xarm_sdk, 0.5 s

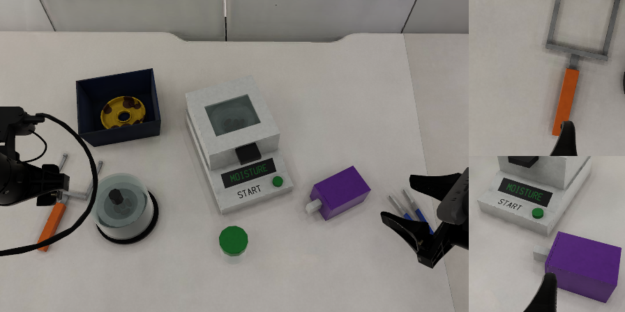R 250 -228 140, 58 65 -50, 75 -66 0, 68. L 258 298 142, 25 1 -97, 2 -100 0, 59. Camera 3 7 713, 49 1 -87, 1 -100 0
right.set_servo_cartesian([249.7, -228.3, 139.9, -180.0, -59.9, 48.3])
right.set_gripper_position(576)
left.set_servo_cartesian([258.3, 298.3, 141.9, 180.0, -14.6, 1.2])
left.set_gripper_position(501)

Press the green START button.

finish()
